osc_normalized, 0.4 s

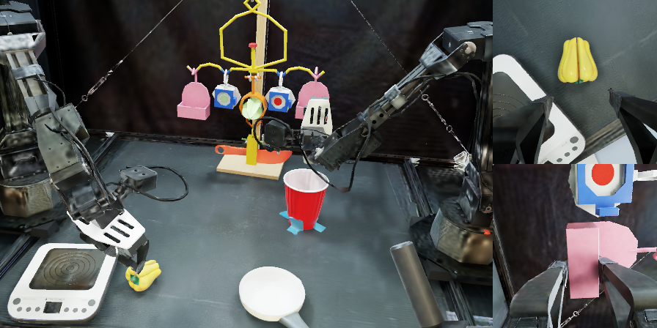R 210 -140 215, 99 16 0, 0 0 100, 27. L -209 169 82, 33 -19 -93, -49 -87 0, 57. Camera -808 -98 618, 88 9 -47, 12 -99 4

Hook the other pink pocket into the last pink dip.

[-0.022, 0.024, -0.069, 0.004, 0.006, 0.017, 1.00, 0.000, 0.000, 0.000, 0.000, 0.000, 0.000, -0.84]
